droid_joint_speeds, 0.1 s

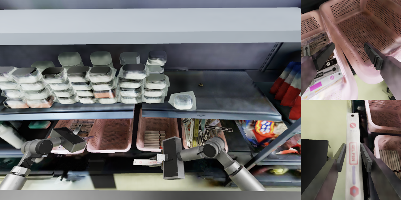R joints 121 -81 -128 -79 54 67 -61, 423 -2 167, 16 66 -73, 98 -2 19, 25. L joints -86 -81 95 -100 -27 54 31, 595 372 137, 63 -31 -71, -51 -86 -7, 54. Torso joints 666. Base. Camera 141 0 871, 71 1 -70, 1 -100 0

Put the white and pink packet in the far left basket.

[0.00, 0.00, 0.00, 0.00, 0.00, 0.00, 0.00, 0.84, 0.00, -0.04, 0.94, -0.50, -0.22, 0.57, 0.78, 0.42, 0.000, 0.000, 0.000, 0.00]
